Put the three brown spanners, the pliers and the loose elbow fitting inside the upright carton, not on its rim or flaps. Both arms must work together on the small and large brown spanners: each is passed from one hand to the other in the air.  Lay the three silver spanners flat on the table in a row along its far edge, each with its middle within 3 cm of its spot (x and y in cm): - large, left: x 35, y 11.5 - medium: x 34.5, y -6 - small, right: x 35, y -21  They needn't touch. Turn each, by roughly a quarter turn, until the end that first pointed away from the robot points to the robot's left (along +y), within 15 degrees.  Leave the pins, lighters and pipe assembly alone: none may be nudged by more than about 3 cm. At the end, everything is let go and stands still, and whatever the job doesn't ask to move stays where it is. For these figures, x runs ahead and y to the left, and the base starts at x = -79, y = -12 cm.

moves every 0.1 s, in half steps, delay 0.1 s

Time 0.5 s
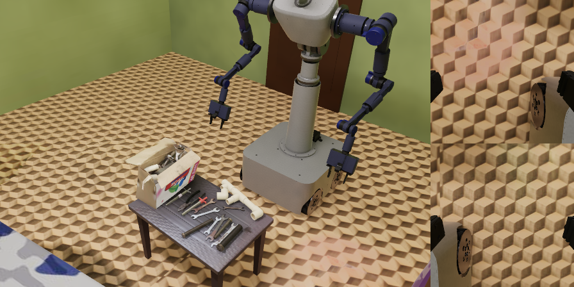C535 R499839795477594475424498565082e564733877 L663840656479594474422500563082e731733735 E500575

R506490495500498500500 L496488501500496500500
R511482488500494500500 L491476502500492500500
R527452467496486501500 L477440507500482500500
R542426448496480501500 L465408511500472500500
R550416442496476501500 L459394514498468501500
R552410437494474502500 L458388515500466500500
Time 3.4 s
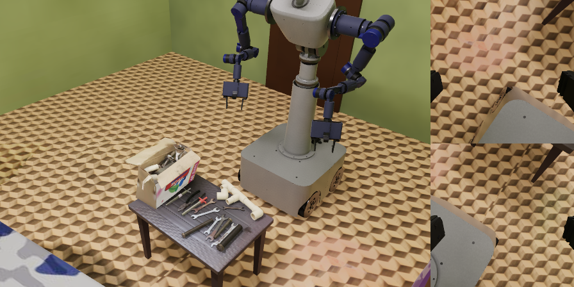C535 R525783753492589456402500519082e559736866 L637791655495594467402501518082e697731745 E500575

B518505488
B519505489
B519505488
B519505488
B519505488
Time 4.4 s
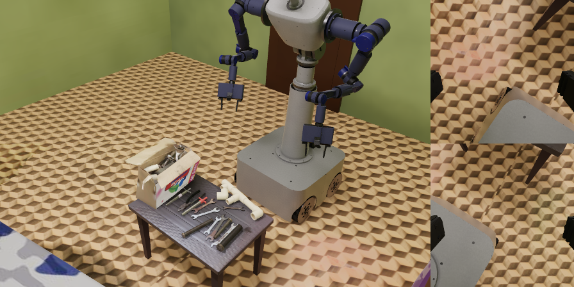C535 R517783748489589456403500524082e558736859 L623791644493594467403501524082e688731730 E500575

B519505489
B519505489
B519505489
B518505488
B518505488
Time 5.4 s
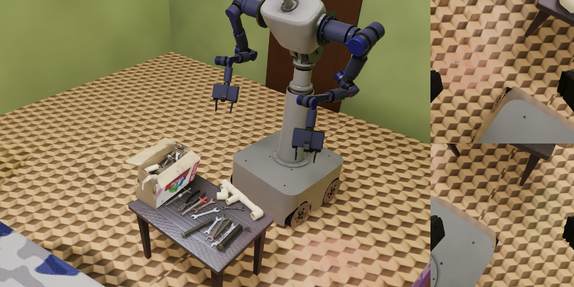C535 R509783745487589457404500529082e556736853 L609791635491594467404501529082e679731717 E500575

B518505488
B518505488
B518505488
B518505489
B519505488
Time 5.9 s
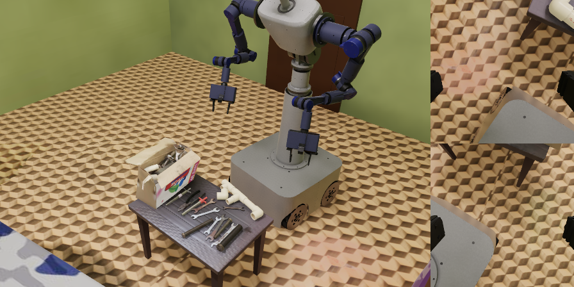C535 R505783743486589457405500532082e554736850 L601791630490594468405501532082e674731711 E500575

B519505488
B519505488
B518505488
B518505488
B518505488
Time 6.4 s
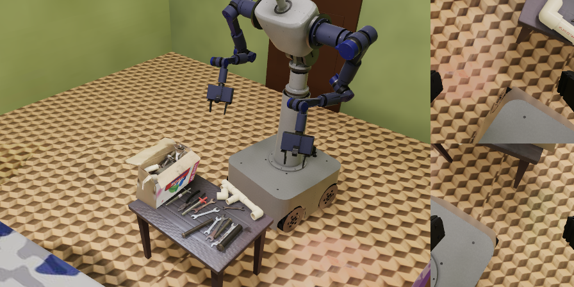C535 R500783741484589458406500535082e553736846 L593791625489594468406501535082e668731704 E500575

B518505488
B518505488
B518505488
B518505488
B519505489
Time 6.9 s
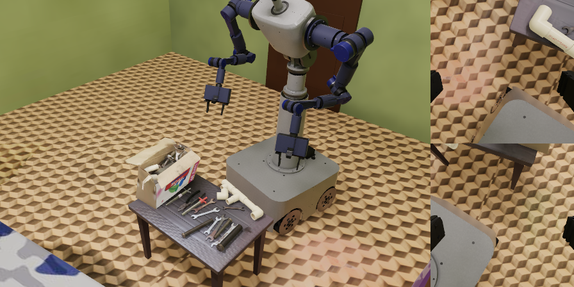C535 R496783739483589458407500538082e551736843 L585791621488594468407501538082e662731697 E500575

B519505489
B519505488
B519505488
B518504488
B518504488
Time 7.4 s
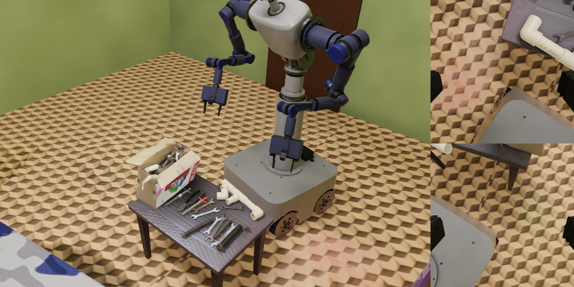C535 R492783738482589459408500540082e550736840 L578791617487594469408501540082e657731691 E500575

B518504488
B518504489
B519504489
B519503488
B519503488
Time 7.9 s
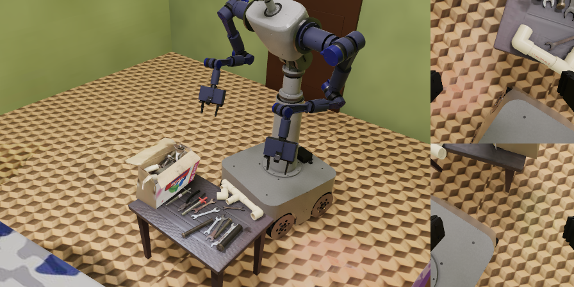C535 R487783736481589459410500543082e549736837 L570791613487594469410501543082e651731685 E500575

B519503488
B519503488
B519503488
B519503488
B519503488
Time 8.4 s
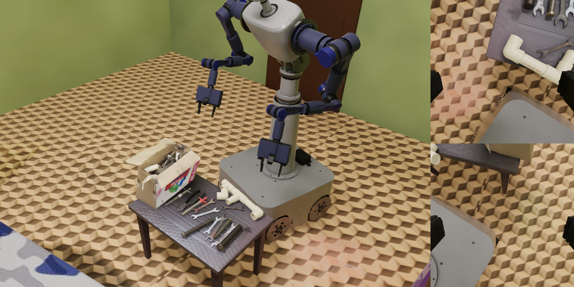C535 R483783735480589460411500546082e547736834 L562791609486594469411501545082e645731679 E500575

B519502488
B519502489
B519502489
B519503488
B519503488
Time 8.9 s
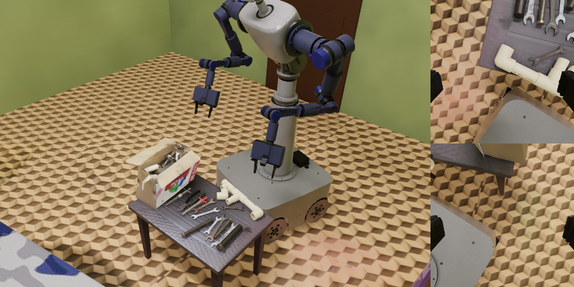C535 R478783734479589460412500548082e545736831 L553791606485594470412501548082e639731673 E500575

B519503488
B519503488
B519503488
B519503488
B519503488
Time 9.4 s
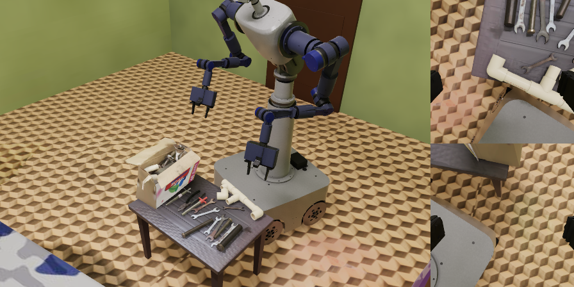C535 R473783733477589461414500551082e543736828 L545791603484594470414501550082e632731668 E500575

B519503488
B519503488
B519503488
B519503489
B519503489
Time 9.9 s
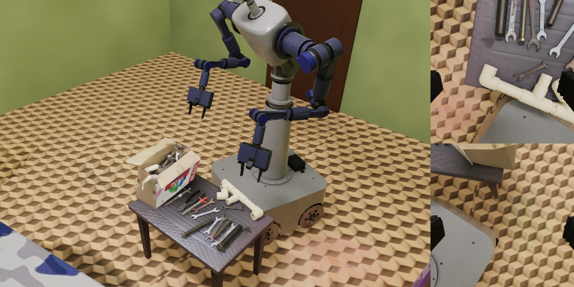C535 R469783732476589462415500553082e541736825 L537791600483594471415501553082e626731662 E500575

B519502488
B519502488
B519503488
B519503488
B519503488
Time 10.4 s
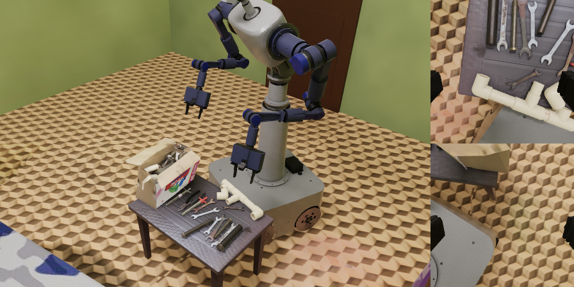C535 R464783732475589462417500556082e539736823 L528791598482594471417501555082e619731657 E500575

B519503488
B519503488
B519503488
B519503488
B519503489
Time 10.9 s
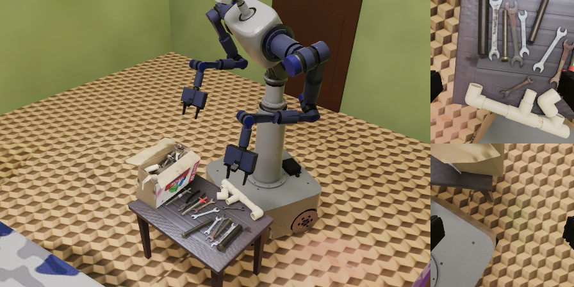C535 R459783731474589463418500558082e537736820 L520791596481594472418501558082e612731652 E500575

B519503489
B519503488
B519503488
B519503488
B519503488
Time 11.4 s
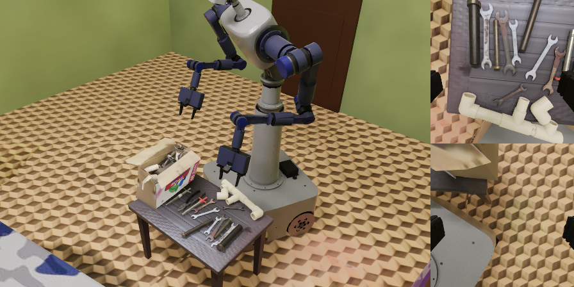C535 R455783731473589464420500560082e535736817 L511791593481594472420501560082e605731648 E500575

B519503488
B519503489
B520503489
B520503488
B520503488
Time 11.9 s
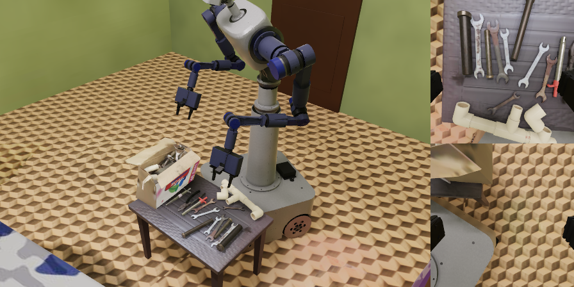C535 R450783730472589465422500562082e533736815 L502791592480594473422501562082e598731643 E500575

B519503488
B519503488
B519503488
B519503488
B519503489
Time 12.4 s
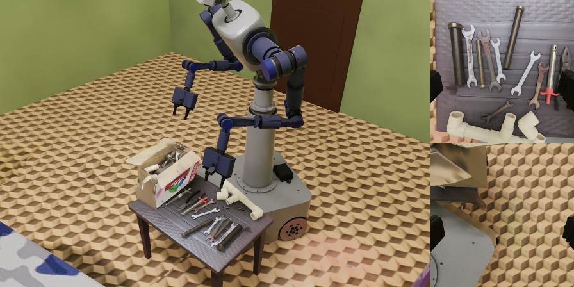C535 R446783730471589465424500564082e531736812 L494791590479594473423501564082e591731639 E500575

B519503488
B519503488
B519503488
B519503488
B514502492
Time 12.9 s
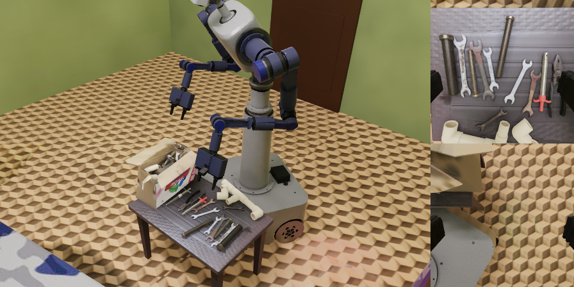C535 R441783731470589466425500567082e528736810 L486791589478594474425501566082e584731635 E500575

B510501495
B505500497
hold
hold
hold
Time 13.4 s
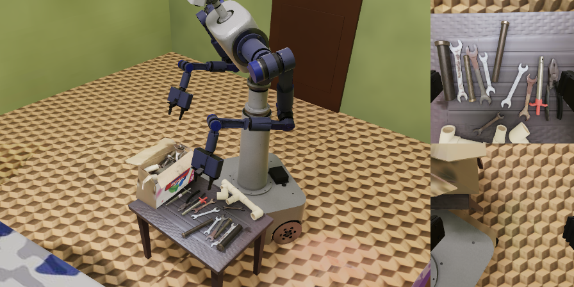C535 R439783731470589466426500568082e527736809 L482791589478594474426501567082e581732633 E500575

hold
L506510510503506497500
L509520519506512493500
L523552544514528481500
L535582568521544471500
L535594568523544471460
L533598561520540472460
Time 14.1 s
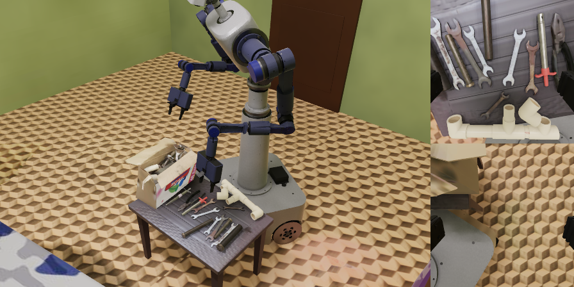C535 R439783731470589466426500568082e527736809 L488807602492599494450501586068e580734628 E500575

L519598536511526482460
L506598514504512493474
L503596505502504499491
L502592501
L501568498
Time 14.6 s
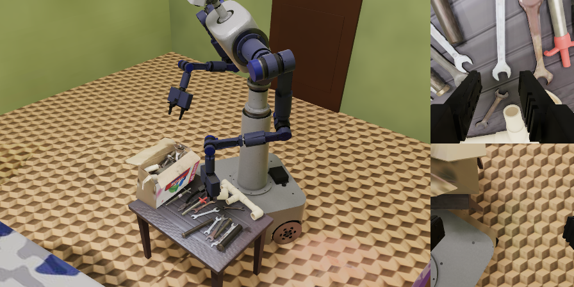C535 R439783731470589466426500568082e527736809 L491833608499600500461499592026e575737621 E500575

L498548499
L498524499
L500506500
hold
hold
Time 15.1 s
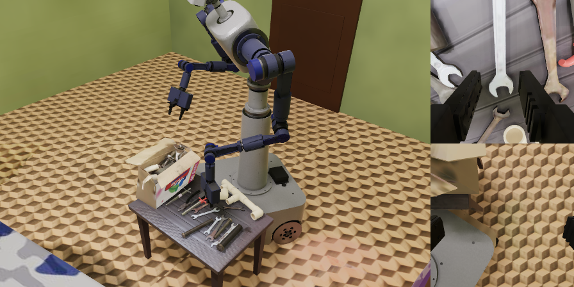C535 R439783731470589466426500568082e527736809 L491840608500600500462499592026e573738620 E500575

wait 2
L498506499
L498512499500498500500
L498526499
L496540499499498498500
L498540499
L498534499
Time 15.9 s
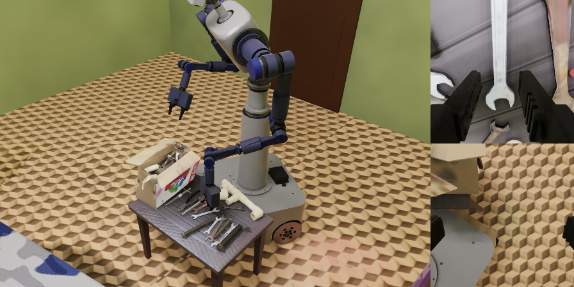C535 R439783731470589466426500568082e527736809 L491847608500600500460500592026e570739619 E500575

L498522499
L498514499
L500508500
hold
hold
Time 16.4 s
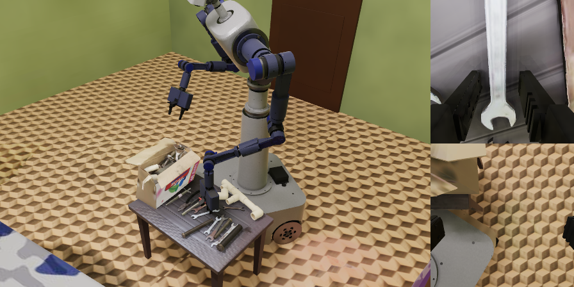C535 R439783731470589466426500568082e527736809 L490851608500600500460500592026e568740618 E500575

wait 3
L501502498
hold
L501502498
L501504498
hold
L500502500
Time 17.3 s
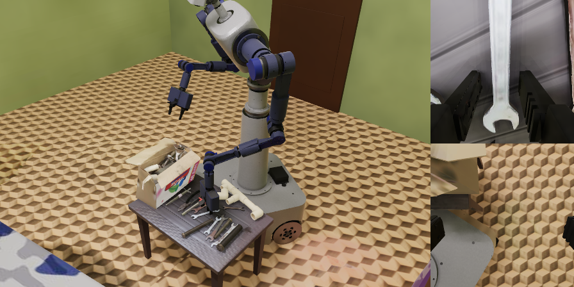C535 R439783731470589466426500568082e527736809 L491852608500600500460500592026e568740618 E500575

L500504500
hold
L500502500
L500504500
L500504500
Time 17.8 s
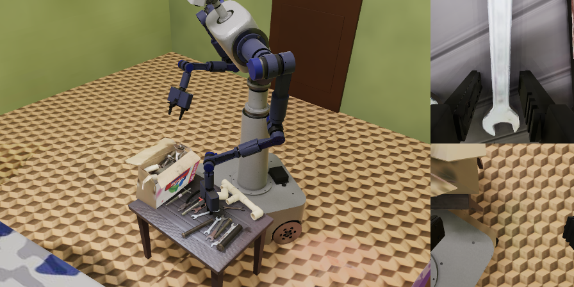C535 R439783731470589466426500568082e527736809 L491852608500600500460500592026e568740618 E500575

L500502500
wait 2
L500498500
L502496501
hold
L502500501500500500474
L500500500500500500474
L500500500500500500488
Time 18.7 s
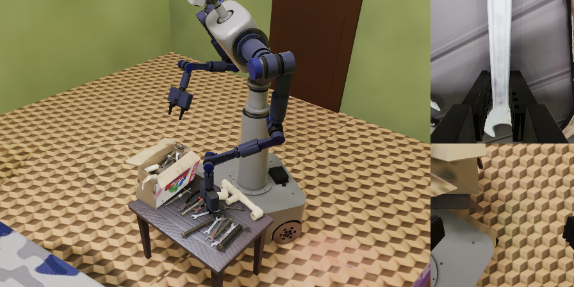C535 R439783731470589466426500568082e527736809 L490852608500600500460500592010e568740617 E500575

L500500500500500500493
L500500500500500500493
L500500500500500500493
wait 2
L500492500
L500484500
L502458501
L502434501
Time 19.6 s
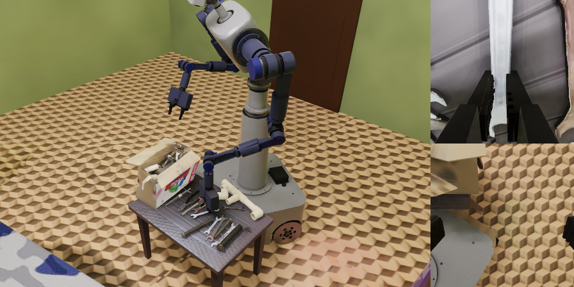C535 R439783731470589466426500568082e527736809 L490849607500600500459500591008e569740618 E500575

L501446502
L501466502
L502484501
hold
hold
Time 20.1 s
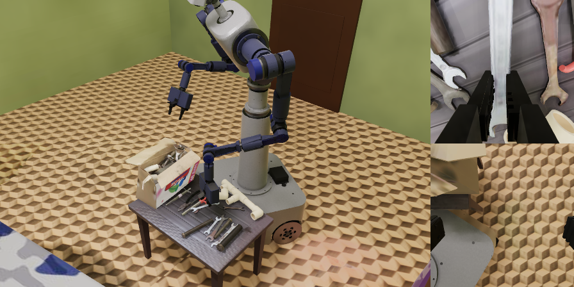C535 R439783731470589466426500568082e527736809 L490839607500600500459500591008e572738620 E500575

hold
L495500496500492500493
L488500490500484500493
L470500473500462500493
L454500458500438500493
L443500453500430500493
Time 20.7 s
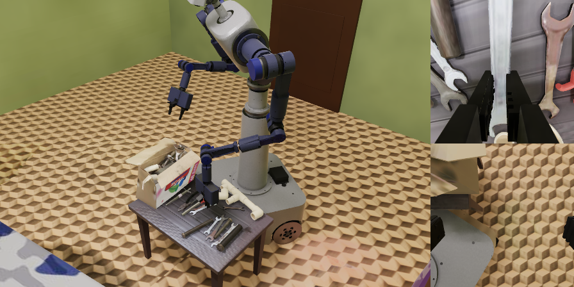C535 R439783731470589466426500568082e527736809 L487839603501600500439501579008e567739621 E500575

L439500450500426500493
L439498450499426502493
L439496450499426502493
L439498450500426500493
L438498447500426500493
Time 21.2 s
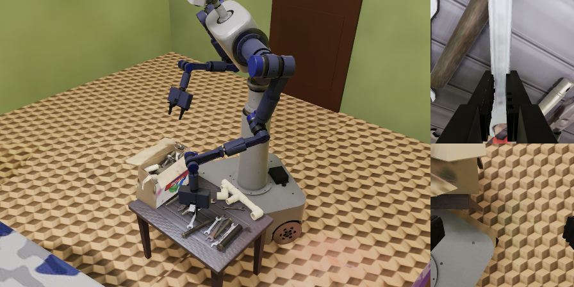C535 R439783731470589466426500568082e527736809 L472839589501600500402501518007e548741622 E500575

L437502449499426502493
L437506449499426502493
L440510448500428500494
L441514450500430500493
L450512457499444502494
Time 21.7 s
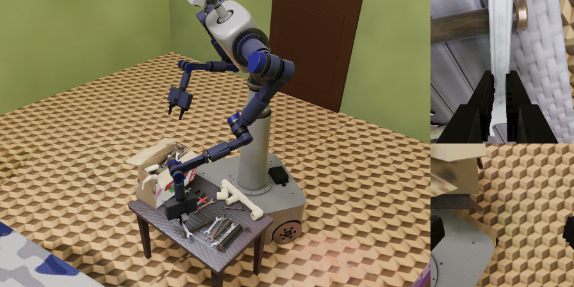C535 R439783731470589466426500568082e527736809 L455842575501600501419501442007e528740616 E500575

L462510466499456502494
L478504481500476500494
L490500493500494500494
hold
hold
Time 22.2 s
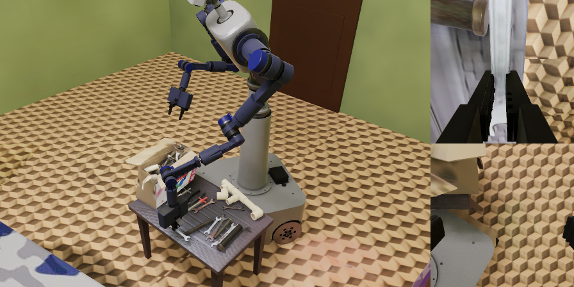C535 R439783731470589466426500568082e527736809 L450843570500600501432501427007e520739611 E500575

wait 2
L501504498
L499508498
L499518498
L499528498
L499528498
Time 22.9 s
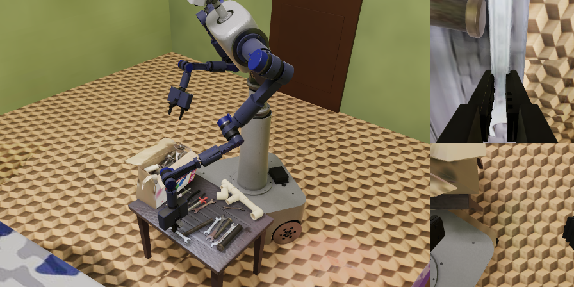C535 R439783731470589466426500568082e527736809 L450847570501600501432501427007e519739609 E500575

L499526498
L499520498
L501512498
L500506500
L499504502
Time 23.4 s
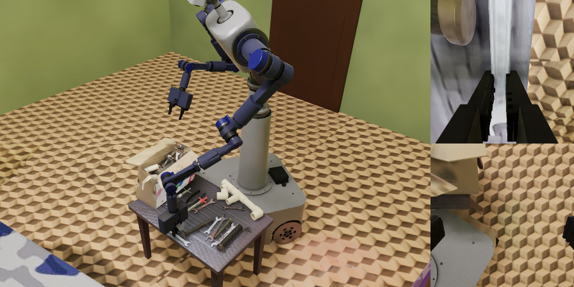C535 R439783731470589466426500568082e527736809 L450852569500600501432501427007e517739607 E500575

L500502500498498499514
L500500500498498499514
L500500500500500500509
hold
hold
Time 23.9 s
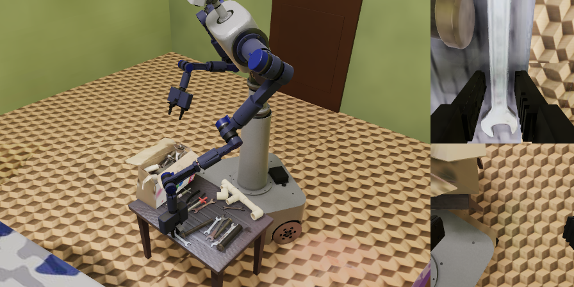C535 R439783731470589466426500568082e527736809 L450852569501600500433500426020e518739607 E500575

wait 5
L500488500502508501500
L500478500502516501500
L501452502506540500500
L501426504511562499500
L514436523511566499500
L531454546513570499500
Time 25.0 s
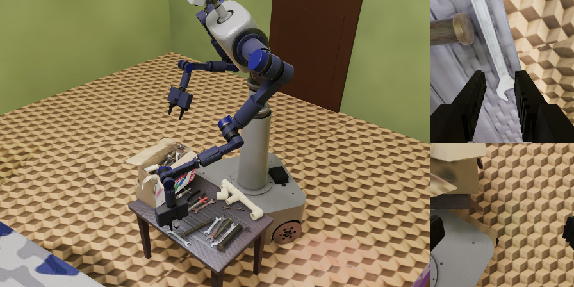C535 R439783731470589466426500568082e527736809 L450838570502600506407504463020e522740609 E500575

L553478577513572499500
L568496596513574499500
L576506605513574497500
L573506604511572499500
L573510604511572499500
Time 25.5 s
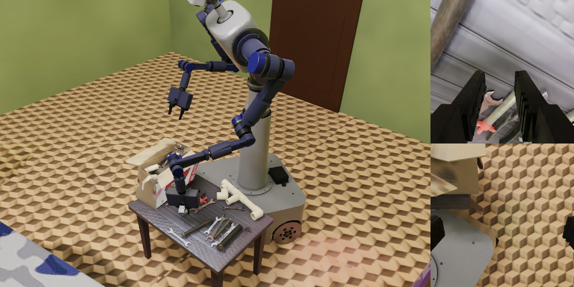C535 R439783731470589466426500568082e527736809 L466835594510599513406505535020e536741618 E500575

L575514604513572497500
L566514591511564497500
L557514578509554498500
L536508550506534500500
L519504522502514499500
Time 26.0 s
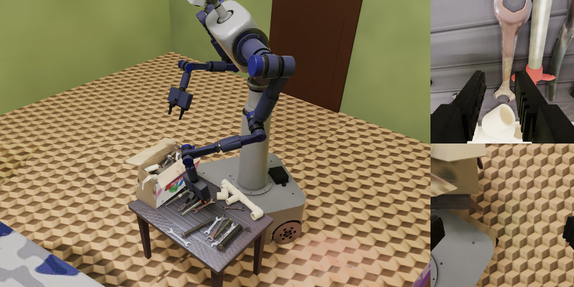C535 R439783731470589466426500568082e527736809 L483839617520597515438501579020e547740624 E500575

L508502508
hold
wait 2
L499506502
L498512501
L498526499
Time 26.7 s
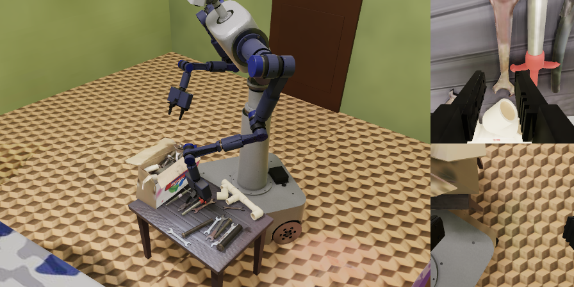C535 R439783731470589466426500568082e527736809 L483840618520597515440500580020e548740625 E500575

L498536499
L500538500
L498536499
L498530499
L498524499
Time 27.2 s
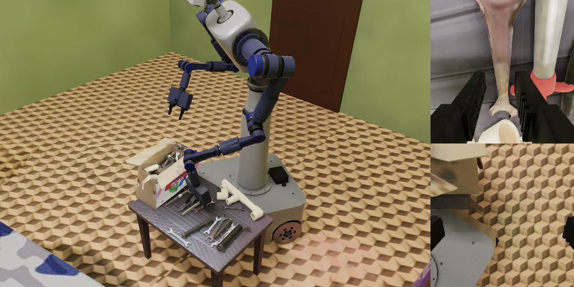C535 R439783731470589466426500568082e527736809 L482849618520597514440500580020e546741622 E500575

L500514500
L500506500
L500504500
hold
L500500500499500502480
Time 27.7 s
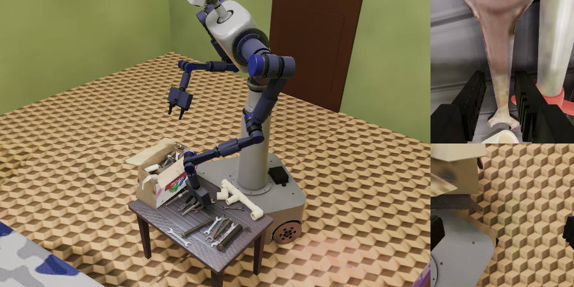C535 R439783731470589466426500568082e527736809 L482851618520597514441500580020e544741622 E500575

L500502500499500502480
L502502501500500500493
L500500500500500500493
L500500500500500500493
hold
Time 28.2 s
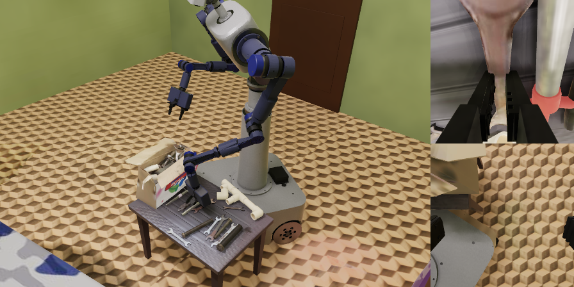C535 R439783731470589466426500568082e527736809 L482851618519597515440500580007e545741622 E500575

hold
L501500498500498500493
L501500498500496500493
L502498499500494500493
L503496497
L502474499
L500452500
L502444501
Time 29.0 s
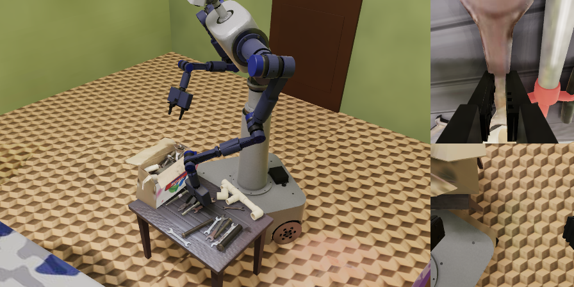C535 R439783731470589466426500568082e527736809 L482846617519597515437500578007e547741623 E500575

L502440501
L501466502
L501492502e507502491
Le503502488
hold
